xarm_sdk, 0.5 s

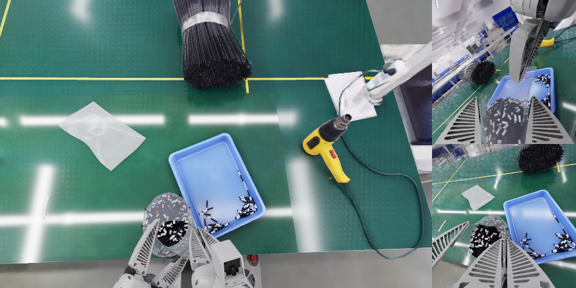R 407 -16 191, 56 32 -76, 19 -95 -25, 7. L 402 46 179, 81 -46 -36, -58 -64 -50, 104. Camera 423 -32 834, 32 -6 -95, -4 -100 5
right.set_servo_cartesian([407.0, -16.1, 191.3, -161.6, -36.5, 0.3])
right.set_gripper_position(50)
left.set_servo_cartesian([402.0, 45.9, 178.9, -125.8, -52.2, -89.7])
left.set_gripper_position(740)

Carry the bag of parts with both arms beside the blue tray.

right.set_servo_cartesian([459.0, -68.1, 208.1, -161.3, -37.9, -3.3])
right.set_gripper_position(0)
left.set_servo_cartesian([457.5, -6.4, 195.7, -123.8, -52.3, -95.1])
left.set_gripper_position(646)
